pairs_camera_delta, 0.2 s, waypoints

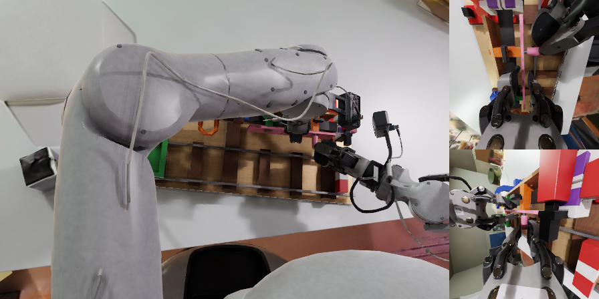R 209 -4 817, -77 -45 45, 39 24 89, 11. L 157 -42 817, 13 26 96, -8 97 -25, 14. Camera 868, 14 -23 -96

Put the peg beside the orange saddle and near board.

R: position x=+0 y=-4 z=+1 rotation rx=+0.1 ry=+0.1 rz=+0.0 grip=-11 | L: position x=+0 y=+0 z=+0 rotation rx=+0.1 ry=+0.0 rz=+0.0 grip=+6
